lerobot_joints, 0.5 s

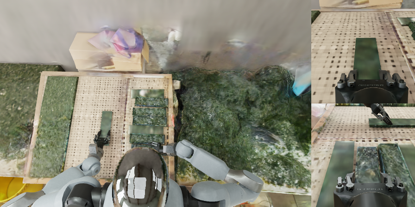R joints -39 40 -33 113 8 -18 -32, 351 25 61, 20 75 -63, 95 1 31, 61. L joints 96 -28 -12 -118 -55 -7 -35, 465 310 87, 93 -2 -38, -1 -100 2, 53. Camera -104 -26 1269, 57 0 -82, 4 -100 2
{"right_j1.pos": -39.2, "right_j2.pos": 40.2, "right_j3.pos": -33.4, "right_j4.pos": 113.1, "right_j5.pos": 8.4, "right_j6.pos": -17.8, "right_j7.pos": -31.8, "right_grip.pos": 60, "left_j1.pos": 96.3, "left_j2.pos": -28.0, "left_j3.pos": -11.6, "left_j4.pos": -117.9, "left_j5.pos": -55.3, "left_j6.pos": -6.8, "left_j7.pos": -34.5, "left_grip.pos": 52}

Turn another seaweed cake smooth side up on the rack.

{"right_j1.pos": -39.3, "right_j2.pos": 40.4, "right_j3.pos": -33.4, "right_j4.pos": 112.7, "right_j5.pos": 8.7, "right_j6.pos": -18.3, "right_j7.pos": -31.8, "right_grip.pos": 55, "left_j1.pos": 96.3, "left_j2.pos": -28.0, "left_j3.pos": -11.6, "left_j4.pos": -117.9, "left_j5.pos": -55.2, "left_j6.pos": -6.8, "left_j7.pos": -34.5, "left_grip.pos": 35}
